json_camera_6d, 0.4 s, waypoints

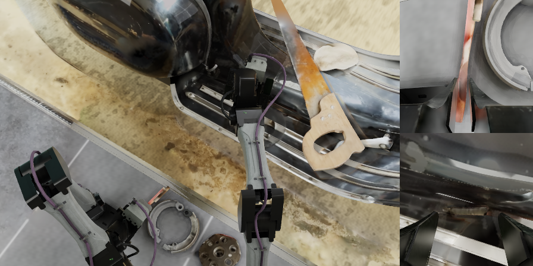R 154 -138 1118, 22 -53 82, 96 24 -10, 83. L -205 264 1062, 34 -33 88, 78 62 -7, 15. Camera 1336, 0 -39 -92
{"right": {"position": [0.154, -0.138, 1.118], "rotation": [0.146, -0.813, -0.564, 0.965, 0.244, -0.101], "gripper": 0.083}, "left": {"position": [-0.205, 0.264, 1.062], "rotation": [0.522, -0.714, -0.467, 0.782, 0.619, -0.071], "gripper": 0.015}}

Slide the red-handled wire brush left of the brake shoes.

{"right": {"position": [0.150, -0.137, 1.131], "rotation": [0.186, -0.808, -0.559, 0.959, 0.272, -0.074], "gripper": 0.083}, "left": {"position": [-0.195, 0.277, 1.076], "rotation": [0.570, -0.654, -0.498, 0.795, 0.592, 0.133], "gripper": 0.000}}
